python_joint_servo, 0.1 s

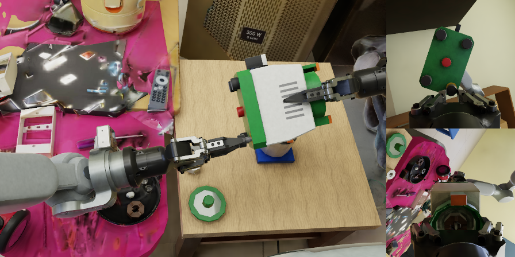R joints -120 -29 68 100 -61 29 54, 400 -68 290, -9 96 -26, -52 18 84, 80. L joints 153 30 -72 -107 -134 8 66, 333 17 262, 9 -96 26, -20 24 95, 20. Camera 3 205 869, 50 -16 -85, -9 -99 14
right.servo_j([-2.088, -0.512, 1.183, 1.751, -1.065, 0.510, 0.937])
right.gripper.move(0.080)
left.servo_j([2.672, 0.521, -1.264, -1.875, -2.333, 0.133, 1.154])
left.gripper.move(0.020)

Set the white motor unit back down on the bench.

right.servo_j([-2.088, -0.512, 1.182, 1.751, -1.065, 0.509, 0.938])
right.gripper.move(0.040)
left.servo_j([2.651, 0.551, -1.239, -1.881, -2.357, 0.111, 1.155])
left.gripper.move(0.000)
